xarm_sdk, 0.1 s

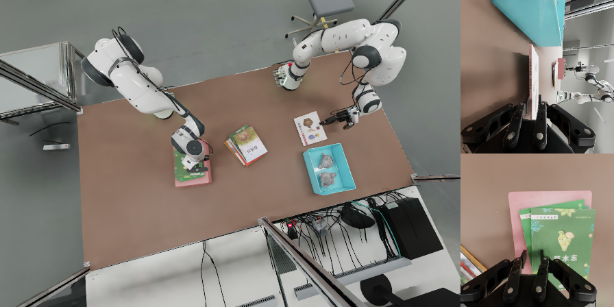R 482 -324 135, -3 -13 -99, -16 -98 13, 33. L 413 610 64, 2 -92 -39, 1 -39 92, 21. Camera 696 -162 1167, -20 5 -98, 24 97 0
right.set_servo_cartesian([481.8, -323.8, 134.6, 172.5, 0.7, -9.5])
right.set_gripper_position(331)
left.set_servo_cartesian([412.9, 609.9, 64.5, 112.7, 0.2, 1.2])
left.set_gripper_position(207)

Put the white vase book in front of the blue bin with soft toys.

right.set_servo_cartesian([479.3, -325.4, 131.6, 172.9, -0.2, -9.4])
right.set_gripper_position(338)
left.set_servo_cartesian([409.3, 607.0, 52.5, 117.8, 0.2, 1.2])
left.set_gripper_position(440)
